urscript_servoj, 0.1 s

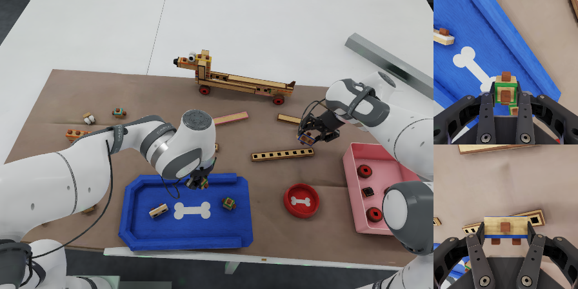R joints -4 16 1 -112 29 121 -4, 590 -332 80, -3 42 -91, -25 -88 -40, 64. L joints -78 -4 30 -129 1 125 -102, 364 56 110, -3 0 -100, 84 -55 -2, 32. Camera 0 -1 975, 51 1 -86, 6 -100 2
servoj([-0.0784, 0.2727, 0.0249, -1.9629, 0.4985, 2.1133, -0.0682]) # right
rq_move(69) # right
servoj([-1.3585, -0.0665, 0.5281, -2.2587, 0.0190, 2.1822, -1.7843]) # left
rq_move(163) # left

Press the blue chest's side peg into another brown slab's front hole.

servoj([-0.0676, 0.1742, 0.0225, -2.0890, 0.4553, 2.2500, -0.1821]) # right
rq_move(183) # right
servoj([-1.3739, -0.0625, 0.4947, -2.3760, 0.0409, 2.3219, -1.9538]) # left
rq_move(255) # left
